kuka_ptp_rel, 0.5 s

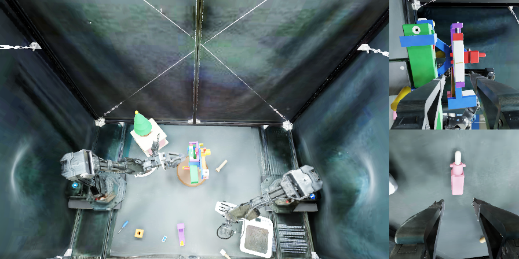R joints 23 6 32 -12 60 -40, -80 -186 53, 22 -7 -97, 33 94 0, 37. L joints 19 0 59 1 -62 -93, 131 56 222, 31 -95 5, 3 6 100, 32. Camera -217 19 1256, 44 -1 -90, 1 -100 2

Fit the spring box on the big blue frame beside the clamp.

R: PTP_REL {A1 -1.20, A2 2.91, A3 1.63, A4 -0.20, A5 -4.34, A6 -0.02}
R: GRIP(35.7)
L: GRIP(32.4)
